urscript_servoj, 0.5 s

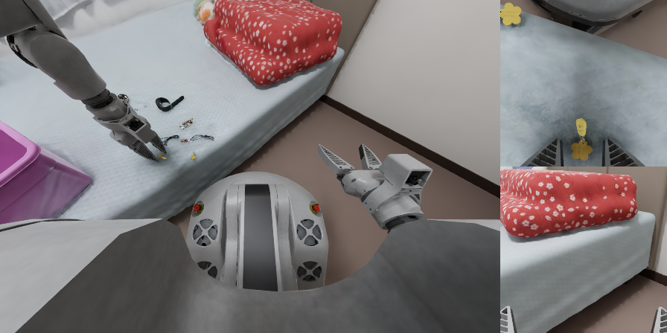R joints -148 6 8 -168 6 0 7, 287 -258 121, 94 0 -34, 0 -100 1, 119. L joints -93 -3 -148 -122 -41 -33 -1, 331 385 18, 0 0 -100, -87 49 0, 34. Base. Head 0 62. Camera 35 25 482, 46 0 -89, 0 -100 0
servoj([-2.5873, 0.0998, 0.1449, -2.9374, 0.1131, 0.0003, 0.1275]) # right
rq_move(2) # right
servoj([-1.6314, -0.0513, -2.5815, -2.1355, -0.7084, -0.5769, -0.0102]) # left
rq_move(183) # left
set_base([0.000, 0.000, 0.0000])
set_head([0.0000, 1.0863])

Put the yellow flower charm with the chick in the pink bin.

servoj([-1.6311, -0.0496, -2.5836, -2.1356, -0.7107, -0.5737, -0.0062]) # left
set_base([0.000, 0.000, -0.0006])
